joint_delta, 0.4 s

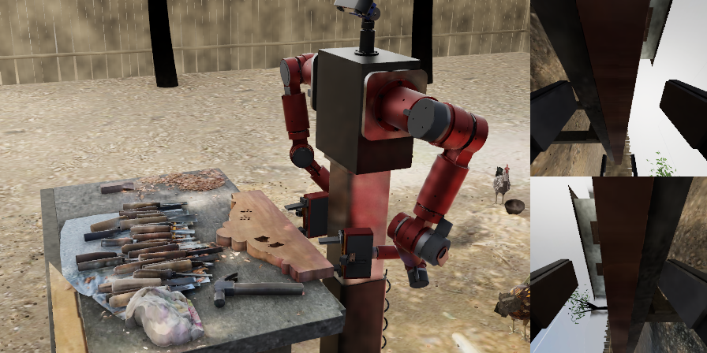R joints -96 100 109 35 -31 -127 63, 167 -161 19, 100 7 0, 0 0 -100, 78. L joints 70 96 64 -56 42 114 126, 171 109 19, 96 -27 0, 0 0 100, 78. Camera 910 1612 876, -33 -88 -34, -94 35 0

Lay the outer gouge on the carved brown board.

R521482471577480478476501 L518496491485503531498500
